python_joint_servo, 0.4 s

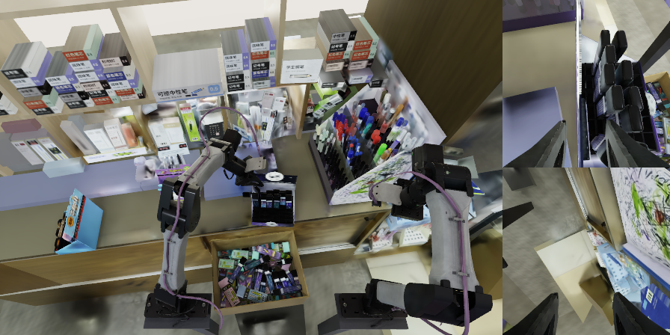R joints -11 75 89 -92 0 -86, 222 -351 283, 21 -4 -98, 95 -24 21, 40. L joints -20 127 107 -58 46 70, 401 36 147, -10 -73 -68, -99 10 4, 29. Camera -133 43 1016, 56 3 -83, 0 -100 -3
right.servo_j([-0.188, 1.310, 1.552, -1.600, -0.005, -1.507])
right.gripper.move(0.040)
left.servo_j([-0.349, 2.210, 1.866, -1.006, 0.804, 1.215])
left.gripper.move(0.029)

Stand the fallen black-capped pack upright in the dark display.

left.servo_j([-0.330, 2.191, 1.888, -1.016, 0.799, 1.212])
left.gripper.move(0.040)
